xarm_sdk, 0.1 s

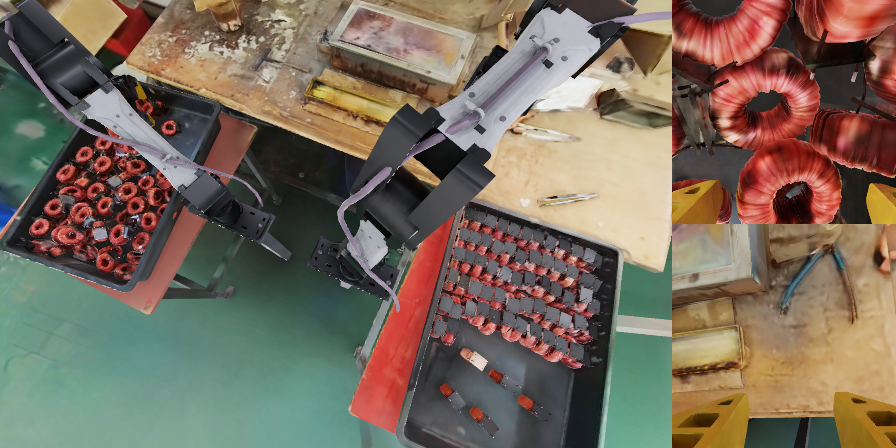R 372 -271 225, 47 12 -88, -8 -98 -17, 42. L 186 584 -29, 29 5 -95, 71 65 25, 71. Camera -77 -168 654, 23 12 -96, 41 -91 -1
right.set_servo_cartesian([372.4, -271.2, 225.0, -168.8, -26.7, -9.6])
right.set_gripper_position(380)
left.set_servo_cartesian([185.7, 583.8, -29.2, 165.1, 9.0, 129.9])
left.set_gripper_position(645)

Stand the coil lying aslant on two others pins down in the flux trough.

right.set_servo_cartesian([419.3, -193.7, 251.6, -164.6, -32.3, 6.8])
right.set_gripper_position(377)
left.set_servo_cartesian([183.8, 583.8, -30.2, 165.5, 8.8, 130.4])
left.set_gripper_position(648)
